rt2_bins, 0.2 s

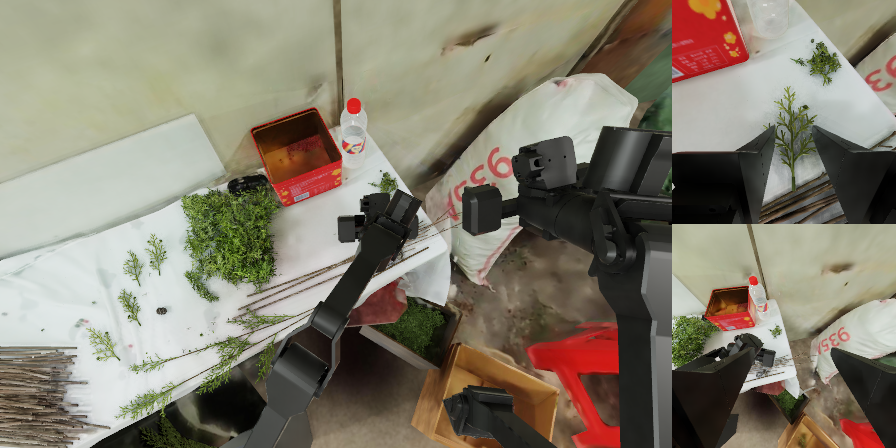R 330 -315 340, 74 -2 -67, -3 -100 0, 86. L 455 -190 27, 60 -14 -79, -23 -97 0, 39. Camera 149 -3 769, 40 -11 -91, -28 -96 0

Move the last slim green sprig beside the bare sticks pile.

0 128 128 128 128 128 128 0 126 130 136 128 128 128 152
